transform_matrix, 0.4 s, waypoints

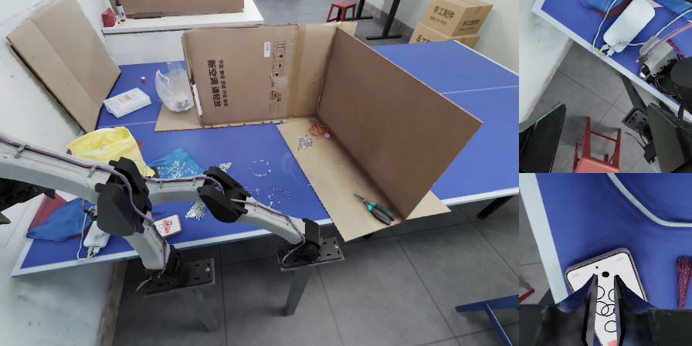R 171 360 28, 7 51 -86, 99 -15 0, 17. L 97 476 330, 45 31 -84, 57 -82 1, 87. Camera -306 14 793, 66 -12 -75, -18 -98 0
right matrix: 0.131 0.989 0.074 0.171 0.848 -0.151 0.508 0.360 0.513 -0.004 -0.858 0.028; gripper: 0.017
left matrix: 0.687 0.570 0.451 0.097 0.480 -0.822 0.307 0.476 0.546 0.006 -0.838 0.330; gripper: 0.087

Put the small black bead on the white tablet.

right matrix: 0.123 0.989 0.087 0.172 0.824 -0.151 0.547 0.363 0.553 0.005 -0.833 0.056; gripper: 0.050
left matrix: 0.687 0.570 0.451 0.097 0.480 -0.822 0.306 0.476 0.546 0.006 -0.838 0.330
